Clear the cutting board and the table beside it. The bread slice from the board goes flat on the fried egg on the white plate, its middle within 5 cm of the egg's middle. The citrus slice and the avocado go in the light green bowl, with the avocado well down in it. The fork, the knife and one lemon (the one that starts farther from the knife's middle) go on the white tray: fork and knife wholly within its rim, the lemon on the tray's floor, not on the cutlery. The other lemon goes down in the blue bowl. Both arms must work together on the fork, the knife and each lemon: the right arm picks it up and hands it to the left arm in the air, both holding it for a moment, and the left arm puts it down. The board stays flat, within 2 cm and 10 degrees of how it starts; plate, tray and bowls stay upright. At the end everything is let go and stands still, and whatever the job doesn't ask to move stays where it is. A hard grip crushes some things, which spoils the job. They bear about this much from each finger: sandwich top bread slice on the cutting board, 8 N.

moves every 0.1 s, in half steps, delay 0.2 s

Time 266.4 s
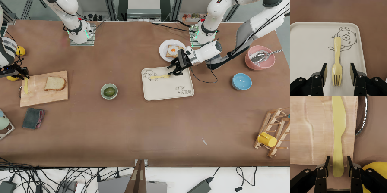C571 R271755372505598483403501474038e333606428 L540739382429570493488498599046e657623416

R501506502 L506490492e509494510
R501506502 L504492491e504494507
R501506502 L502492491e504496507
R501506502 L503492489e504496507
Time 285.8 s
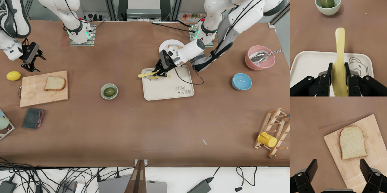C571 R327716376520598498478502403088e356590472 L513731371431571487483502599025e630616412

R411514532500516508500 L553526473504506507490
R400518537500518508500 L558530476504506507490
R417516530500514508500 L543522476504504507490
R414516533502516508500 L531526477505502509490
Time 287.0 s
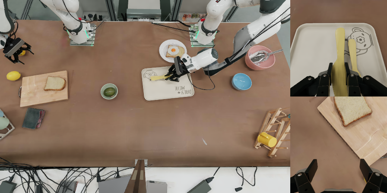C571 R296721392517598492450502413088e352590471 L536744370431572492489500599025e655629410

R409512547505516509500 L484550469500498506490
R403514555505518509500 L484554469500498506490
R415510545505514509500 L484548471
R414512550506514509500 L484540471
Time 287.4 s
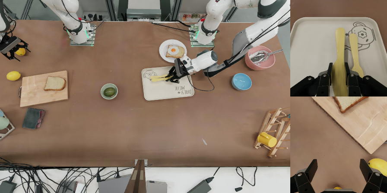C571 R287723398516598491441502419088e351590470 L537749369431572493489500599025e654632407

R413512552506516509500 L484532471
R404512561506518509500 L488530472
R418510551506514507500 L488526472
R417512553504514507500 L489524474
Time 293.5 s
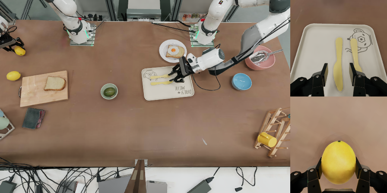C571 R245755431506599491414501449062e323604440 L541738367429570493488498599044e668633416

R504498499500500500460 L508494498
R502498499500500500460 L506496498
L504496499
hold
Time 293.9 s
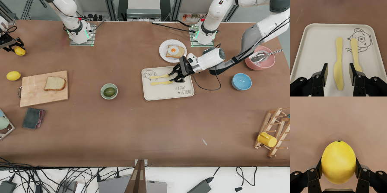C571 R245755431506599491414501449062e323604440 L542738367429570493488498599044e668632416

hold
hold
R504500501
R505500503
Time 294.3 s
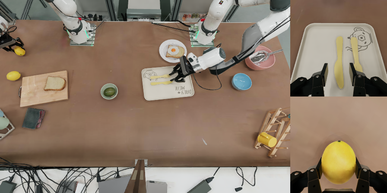C571 R245754431506599491414501449062e323604440 L542737367430571492489500599044e668632417

R505500503
hold
hold
hold
hold
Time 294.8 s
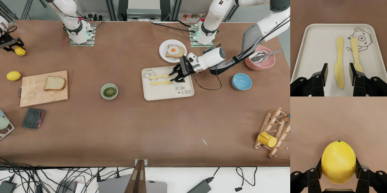C571 R245755431506599491414501449062e323604440 L542737367430571492489500599044e668632417

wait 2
R498476501 L482494501505494503540
R498452501 L464488503512490505540
R499424502 L443482505516486506540
R504404501 L429478505520484505531
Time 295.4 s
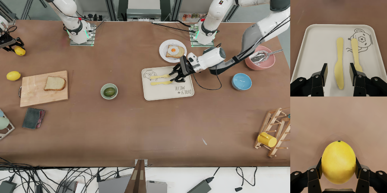C571 R245754431506599491414500448062e324603441 L541736367429570492487499599051e668632416

R510416499 L438482500518486504519
R519414495 L436480494519484501507
R527416491 L437478490521480501500
R525432493 L449482487516482500500
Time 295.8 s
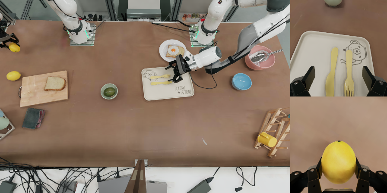C571 R244742431504600491414499448062e330598448 L533733370426567493481488597088e663631413

R537436478496496493490 L445480488516482500500
R549440468493490488490 L443480486517480502500
R550450470494490487490 L447482487516482500500
R556462462492486486490 L447482487516484500500
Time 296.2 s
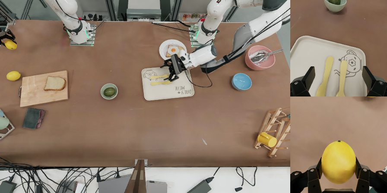C571 R247732428506599489415499447062e336594456 L524730370425566494473478594088e656629411

R565472456491484484490 L447482487516484500500
R573480447491480482490 L446480485517482502500
R557486458492484486490 L457486487513486501500
R557488452490484486490 L457486487513486501500
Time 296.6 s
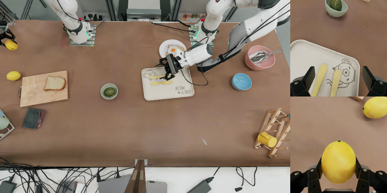C571 R256726422514598485419503441062e341592461 L517727371424565494467470589088e650626409

R562488446488482485490 L453486488513484501500
R572486435485482483490 L449482487515482502500
R557486443486486487490 L457486487513486501500
R559486441486486485490 L455486487513486501500
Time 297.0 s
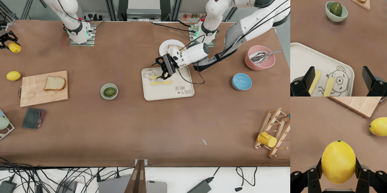C571 R265725416522596484425506434062e343591463 L510724371423563493462462585088e645625408

R564486437483484484490 L453484486515484500500
R571484431483482482490 L447482487517482502500
R555486444486486485490 L456486489513486501500
R559486443486486485490 L454484490513486501500
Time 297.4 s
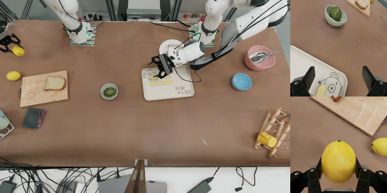C571 R275724408530594481431507427062e344591463 L504722372422562493458456579088e640624407

R565486441484484486490 L453484488515484500500
R574484435483482482490 L449484487516482500500
R560486445486486485490 L457486487512486499500
R562486446486486485490 L454484490513486501500
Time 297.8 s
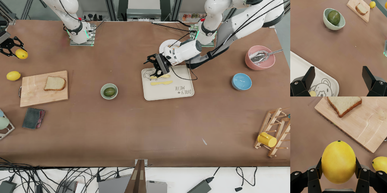C571 R284723400537590478438507421062e344591462 L497719372421560492454449573088e635623406

R566486445483484484490 L451484488515484500500
R577484440483482482490 L447484489517482502500
R561486451486486485490 L456488489515486500500
R566486451486486485490 L454488490515486500500
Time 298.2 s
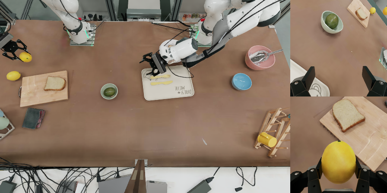C571 R294721393545586477446506416062e345591461 L491717373420560491451443566088e629622406

R572486450485486483490 L453488488515484502500
R581486447483484482490 L449486487517482502500
R565488456486488485490 L457490487513484501500
R567488457488486485490 L455490487515484500500
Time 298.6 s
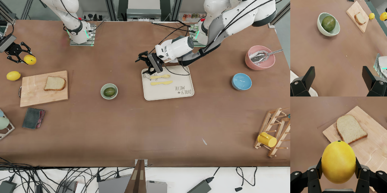C571 R304720387553581476454504411062e346591460 L484714373419558491448438559088e624622407

R574486458489484482490 L455490485515484500500
R585486453489482480490 L450490484516482500500
R568490459491486484490 L460494484512484499500
R568494461493486483490 L459494486515484500500
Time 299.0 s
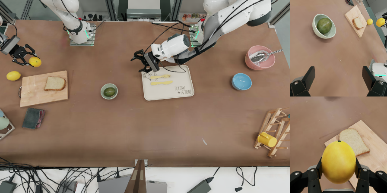C571 R315718382561576477462502408062e346591459 L478711374418557490447432550088e619621407

R575494463495486481490 L457494487515484500500
R585494461496484478490 L451492486517482502500
R565500466497488482490 L459496484515484500500
R567502465497486482490 L457496485515484500500
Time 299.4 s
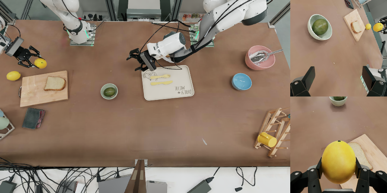C571 R327716379568571480470502405062e347591458 L471708375418556489445428542088e614620408

R574502466499484480490 L455496485516484500500
R584500465498482478490 L451494486516482500500
R565502466499486482490 L459496486514484498500
R567502465499486482490 L458496489515484500500
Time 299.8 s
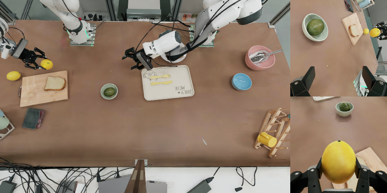C571 R339715376575565486478503402062e348591456 L465705375417555488444424533088e608620409

R571498464499486482490 L455494487515484500500
R581494464499484480490 L451494488517482502500
R563498465497486482490 L461498486515486500500
R567498465499486482490 L458498489515484500500
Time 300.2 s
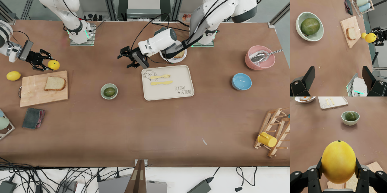C571 R351714375580559492487505401062e349592453 L458703375417554486444421524088e603620411

R572498466499486480490 L455498487516484500500
R584496467498484478490 L451496488519482501500
R568500467499486482490 L458500490516486500500
R570500469499486482490 L458500490516486500500
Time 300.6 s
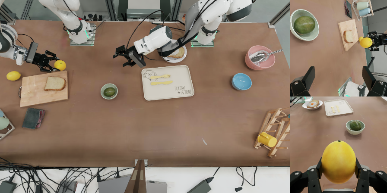C571 R362712374585553498495505400062e350592450 L452700375417553484445418515088e597619414

R576498467499486480490 L456502491518486499500
R586496467498484478490 L452504490521484501500
R570500467499488482490 L461506492516488500500
R572500468499486482490 L459510492516488500500
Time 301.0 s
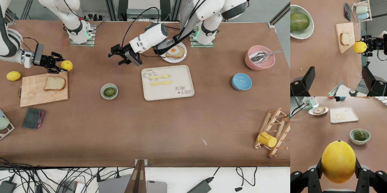C571 R374711373588547505503504400062e351593446 L445697375417552482446416505088e591619416

R578498467501486479490 L460516490518488499500
R588496466500484477490 L458518489520486499500
R572500466499486480490 L464520491516490498500
R576500467499486480490 L463522491514492496500
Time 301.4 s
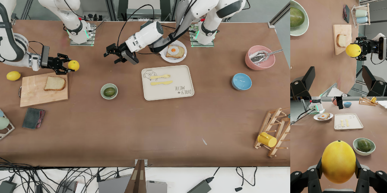C571 R386710373590541512512503401062e353594442 L440695375416551480449414496088e586620419

R581498468500486477490 L461526492512494497500
R591496469500484475490 L460530490512496497500
R571500471501488481490 L466530490509498495500
R569500471500490485490 L464538489507498496500
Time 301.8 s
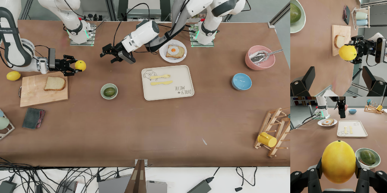C571 R397709372592534519520502402062e354596438 L434694375417551478450414490088e581621422

R564498475501494487490 L461544486507500496500
R562494477501496487490 L457550487507500496500
R550496478501498487490 L460550488507500496500
R544496478501500489490 L461554488506500498500
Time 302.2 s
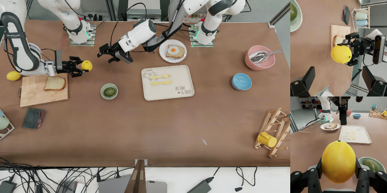C571 R407708372592530525526501403062e356597434 L431694375417551478450414489088e578622424

R537498478502502491490 L466556488506500498500
R534500479502504491490 L468556488506500498500
R532500481502504493490 L472556487505500497500
R532502481502504493490 L474554486505500497500
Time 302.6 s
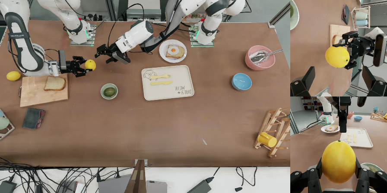C571 R412707373592528527528500404062e358597434 L427694374417551478450414488088e575624425

R533502483503504495490 L472554489505500497500
R533502485501504496490 L473552491505500497500
R531504484501506496490 L475552492505500497500
R524504483501506498490 L480552493507500496500
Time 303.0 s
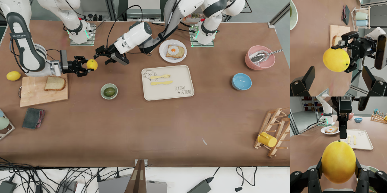C571 R415706373592527527529499404062e358597434 L425696373417551478450414489088e573625425

R519504485503506497490 L481550493507502496500
R512504484503506497490 L486548493507502496500
R512504484503506497490 L488548493505500497500
R512504482503506497490 L488548493505500497500
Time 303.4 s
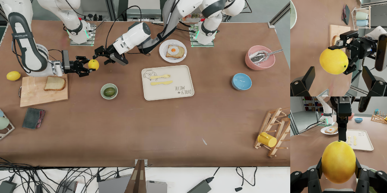C571 R417706373592527528529499404062e359597434 L424696373417552478450414488088e572627425

R512504482503506497490 L488548493505500497500
R511504487503506497490 L488542493
R508506490 L488528495
R505506495 L491512496
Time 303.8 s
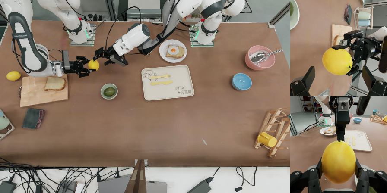C571 R418706372593527526527499404062e359598434 L424700373418553479449415486088e571628425

R501506496 L495500497
R499502496 L500492500
R499500496 L504492501
R499496496 L507494502
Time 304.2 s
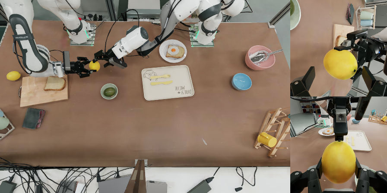C571 R419707371593526525526500403062e359598433 L422703372418553479449415486088e569631424

R499496496 L507496504
R499496496 L507498504
R499496496 L507498504
L507498504
L507498504
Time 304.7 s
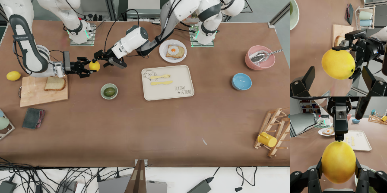C571 R419707371593526525526500403062e359598432 L422703372418553479449415486088e569631424

L507498504
L507498504
L507500504
L507500502
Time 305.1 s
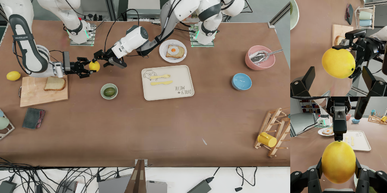C571 R419707371593526525526500403062e359598432 L422702372418553479449415486088e569631425

L506502498
L503502497
hold
hold
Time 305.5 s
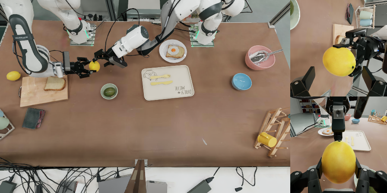C571 R419707371593526525526500403062e359598432 L422702373418553479448415487088e569630425

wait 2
L482510496
L471518491
L468518490
L459520484
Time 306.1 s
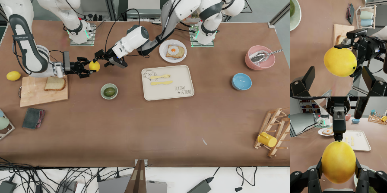C571 R419707371593526525526500403062e359598432 L423703372418554480448416486088e569630425

L452522484
L450526482502498506500
L454524483502496506500
L457522485502496506500
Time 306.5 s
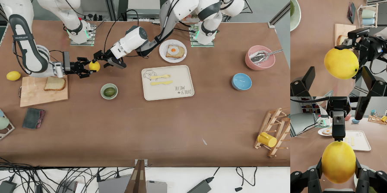C571 R419707371593526525526500403062e359598432 L421704372419555480446417488088e567632426

L459520484502496506500
L459518484
L459518484
L460520484
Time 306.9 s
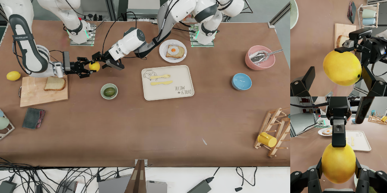C571 R419707371593526525526500403062e359598432 L418706371419555481447416487088e565635426

L465518486
L470516487
L475512490
L477510490
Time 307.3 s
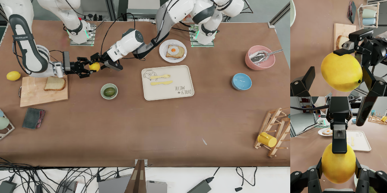C571 R419707371593525525526500403062e359598432 L416708371418555481447416487088e563638426

L479510491
L479510491
L481508491
L483502490
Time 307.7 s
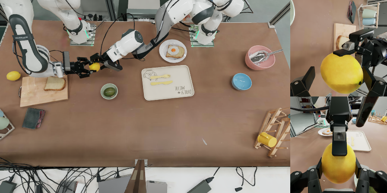C571 R419707371593525525526500403062e359598432 L415708371418555481447416486088e562639426

L489496489497498503460
L495492491496500501460
L500490494496500501460
L506500498499500498460
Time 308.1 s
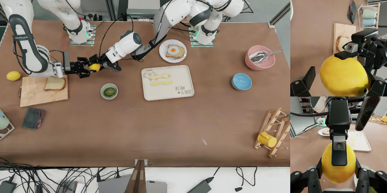C571 R419707371593526525526500403062e359598432 L412710370418553480449415486080e561642427

R503498503 L506502498499500498460
R503498503 L506502498499500498460
R503498503 L506500498499500498460
R503498503 L506500498
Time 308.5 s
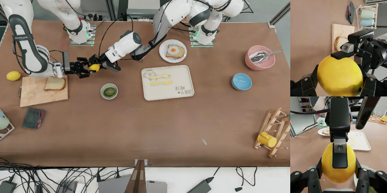C571 R419707370593526525526500403062e359598432 L412709370418553480449415486070e560642427

R503498503 L506502498
R503498503 L506500498
R503498503 L506500498
R503498503 L506500498
R503498503 L506502498
R503498503 L506502498
R503500503 L506502500
R503500503 L506502500
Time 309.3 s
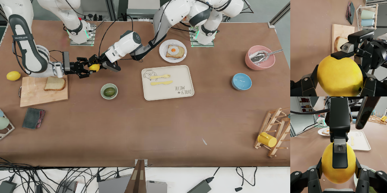C571 R419707370593526525526500403062e359598432 L412709369418553479449415486070e560642427

R501500504 L504502501
R501500504500498500527 L504502501
R501500504500498500527 L504502499
R501500504500498500527
R498502501500500500521
R472500489499502502509 L520496511
